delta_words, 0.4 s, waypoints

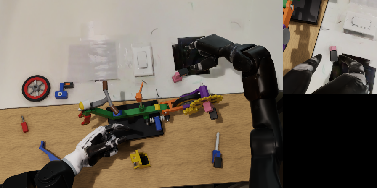R 148 975 473, -50 85 -16, -32 -2 95, 30, tips 15 86 170, 14 133 189, 6 91 124, -8 97 116, -31 110 118. L -42 879 224, 92 -37 13, 14 63 77, 36, tips -12 93 164, -12 151 170, -3 110 116, 11 112 111, 35 114 109. Camera 1118, 0 94 35, 100 0 0

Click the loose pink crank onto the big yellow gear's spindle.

R left 9 down 45 away 9 tipnear 1 ccw 2 tipright 8 open 7i500500500 L right 0 open 7t500501500
